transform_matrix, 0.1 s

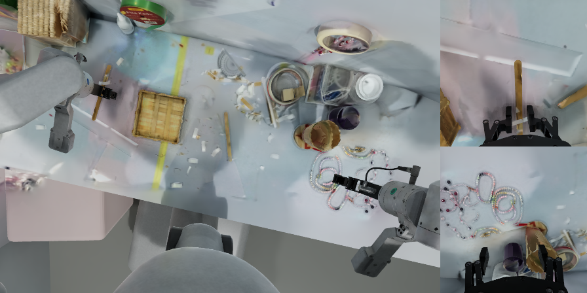R 245 -285 195, -2 -1 -100, 7 100 -2, 70. L 334 319 18, 1 0 -100, 10 99 0, 22. Camera 300 60 848, -5 -8 -100, 20 -98 6
right matrix: -0.997 0.069 -0.015 0.245 0.069 0.997 -0.014 -0.285 0.014 -0.015 -1.000 0.195; gripper: 0.070
left matrix: -0.995 0.101 0.007 0.334 0.101 0.995 -0.003 0.319 -0.007 -0.002 -1.000 0.018; gripper: 0.022

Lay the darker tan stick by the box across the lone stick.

right gripper: 0.071
left matrix: -0.995 0.100 0.006 0.333 0.100 0.995 -0.001 0.319 -0.006 -0.001 -1.000 0.016; gripper: 0.021
